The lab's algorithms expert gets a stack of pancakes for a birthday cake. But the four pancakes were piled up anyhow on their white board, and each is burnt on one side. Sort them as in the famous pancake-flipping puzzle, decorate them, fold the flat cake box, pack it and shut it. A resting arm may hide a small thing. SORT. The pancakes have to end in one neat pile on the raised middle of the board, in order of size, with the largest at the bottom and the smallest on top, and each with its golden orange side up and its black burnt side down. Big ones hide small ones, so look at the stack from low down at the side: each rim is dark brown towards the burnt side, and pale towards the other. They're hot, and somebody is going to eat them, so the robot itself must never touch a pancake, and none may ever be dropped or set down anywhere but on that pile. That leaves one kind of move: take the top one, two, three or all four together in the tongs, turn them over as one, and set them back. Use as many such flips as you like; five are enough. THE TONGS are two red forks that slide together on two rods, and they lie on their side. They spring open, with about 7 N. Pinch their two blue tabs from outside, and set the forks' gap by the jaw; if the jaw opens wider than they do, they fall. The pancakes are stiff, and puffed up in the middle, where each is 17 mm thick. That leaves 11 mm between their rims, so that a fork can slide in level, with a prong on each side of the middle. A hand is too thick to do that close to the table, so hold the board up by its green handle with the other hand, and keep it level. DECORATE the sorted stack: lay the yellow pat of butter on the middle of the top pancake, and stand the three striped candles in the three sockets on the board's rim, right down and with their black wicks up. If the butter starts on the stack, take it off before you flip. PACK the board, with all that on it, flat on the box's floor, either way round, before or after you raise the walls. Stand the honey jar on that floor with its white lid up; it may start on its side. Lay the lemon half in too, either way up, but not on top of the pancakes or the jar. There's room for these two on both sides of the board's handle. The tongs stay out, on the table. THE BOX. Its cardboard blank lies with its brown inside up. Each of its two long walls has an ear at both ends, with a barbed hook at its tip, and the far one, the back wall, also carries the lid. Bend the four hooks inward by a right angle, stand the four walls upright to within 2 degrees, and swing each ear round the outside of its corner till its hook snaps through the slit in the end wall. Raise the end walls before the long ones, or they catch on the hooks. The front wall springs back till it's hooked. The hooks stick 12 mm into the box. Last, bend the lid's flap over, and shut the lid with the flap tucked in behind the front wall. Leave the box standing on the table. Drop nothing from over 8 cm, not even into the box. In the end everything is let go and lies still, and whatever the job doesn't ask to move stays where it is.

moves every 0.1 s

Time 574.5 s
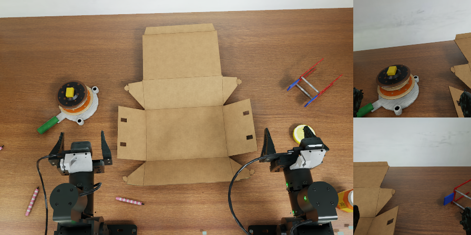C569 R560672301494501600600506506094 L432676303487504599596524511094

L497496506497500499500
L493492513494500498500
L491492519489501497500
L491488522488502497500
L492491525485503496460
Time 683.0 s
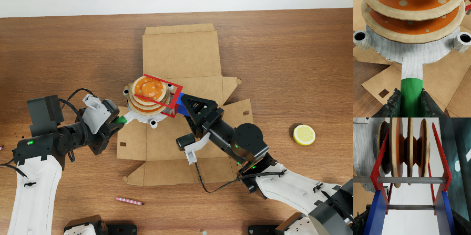C569 R503666320423500564502400502058 L452676314562559551562503422020

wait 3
R500500500500500500493
R500500500500500500493
R500501500500500500486
R500500500500500500486
R500500500500500500486
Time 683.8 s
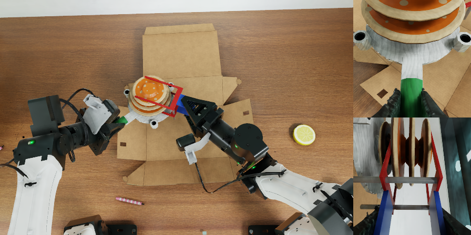C569 R503666320423500564502400502045 L453676314562559551562503421020

R500499500500500500486
R500499500500500500493
R500498500500500500493
R500498500500500500493
hold
R499480500502499501490
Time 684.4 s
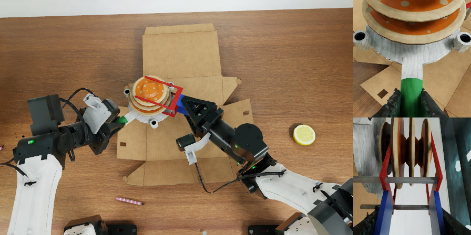C569 R503666320423501564502400503045 L453676314562560551562502421020

R498461500503498502490
R502454498505491502490 L499498501
R505451496508485504490 L500497501
R506459492508478503490
R503467487506474501490
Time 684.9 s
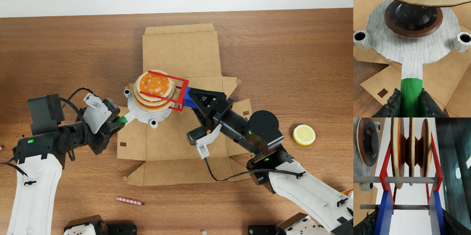C569 R508659322417501556501400504045 L452676314562560551562503421020

R501473485505471500490
R501475484505471500490
R497479485484477510490
R494487487462484518490
R493489491444490524490
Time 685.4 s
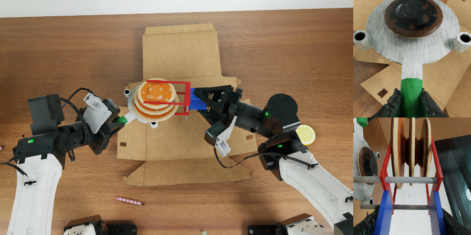C569 R510655320406500534509403524045 L453676314562560551562502422020

R495489497435495527490
R497488500431497528490
R498488501429498529490
R498488502428499529490
R498488503427499529490
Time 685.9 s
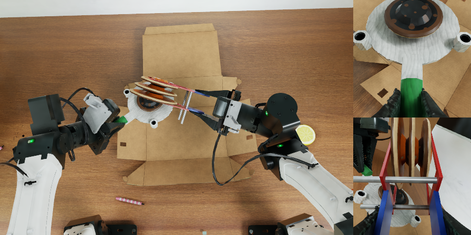C569 R509656318406498535533463587045 L453676314562560551562502422020

R498488503427499530490
R498488503426499530490
R498488503426499529490
R498488503427499529490
R498487503428500529490
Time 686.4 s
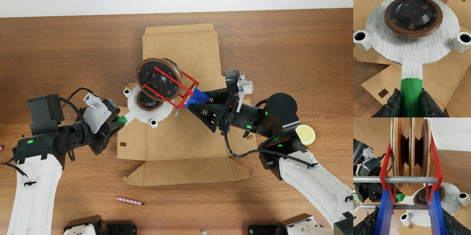C569 R508655316408499539531557576045 L452676314562560551562503422020

R498487503427500529490
R498487503427500529490
R498487503428500529490
R495488504451494520490
R491490505473488513490
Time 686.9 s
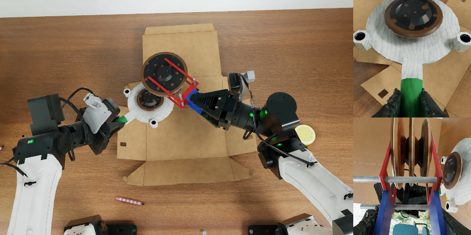C569 R508655317407503537506600506045 L453676314562560551562503421020

R488493505490483507490
R486497502496480503490
R486499500500478501490
R486498499503477501490
R488499496504480501490
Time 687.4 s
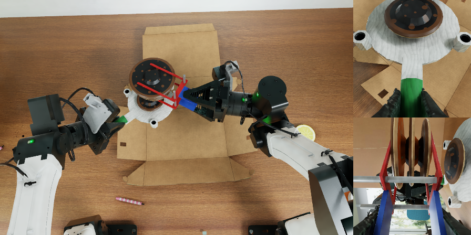C569 R504658320401501515501600498045 L453676314562560551562503421020

R490500494504485501490
R491499494504488501490
R492498497504491501490
R494495499504494501490
R495493500504496501490
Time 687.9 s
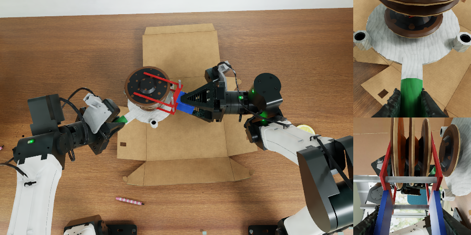C569 R503661320400501504501600498045 L453676314562560551562503421020

R497493501504498501490
R499495502503500500490
R501498503
R501498502502501500490
R499497501
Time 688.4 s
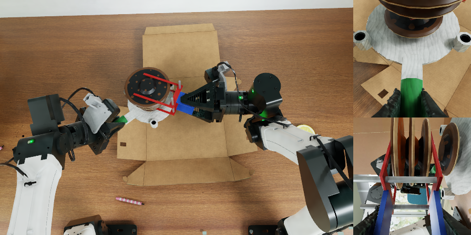C569 R503661320400501504501600497045 L453676314562560551562503421020

R499497501
R499497501503500500490
R499497501503500500490
R499497501503500500490
R499497501503500500490
R499497501503500500490
R499496501503500501490
R499496501
R499496501
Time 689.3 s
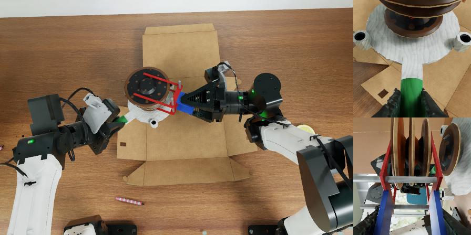C569 R503661320400501504501600499045 L453676314562560551562503421020

R499498501
R499498501
R499498501
R500503502499500500490
R500508503498500499490 L501501499
R500511504496500499490 L501501499500501500490
R501509503497500499490
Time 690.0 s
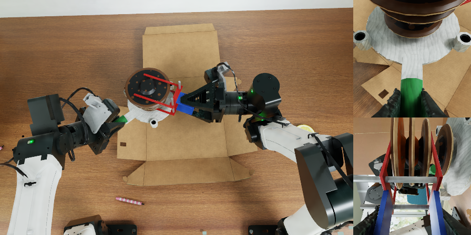C569 R503663320400501504501600497045 L453676314562559551562503421020

R501505502 L501501499
R500502501 L501502499
R498504499 L501502499
R496506498498499499490
R495507498
R496506499
R497505499
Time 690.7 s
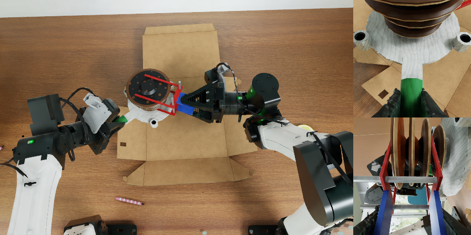C569 R503664321400502504502600495045 L453676314562559551562503421020

R499504500
R502503502499501500490
R501503502
R500503501
R500503500
R500503500
R500503500
R500503500
R500503500
R500503500
R500503500
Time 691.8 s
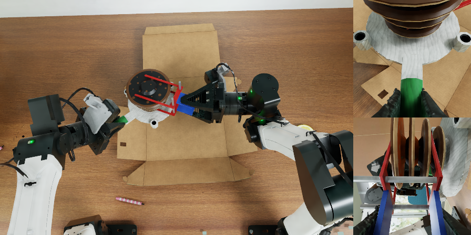C569 R503665321400502504502600495045 L453676314562559551561503421020

hold
hold
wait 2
R500500500
R500500500500500500514
R500500500500500500508
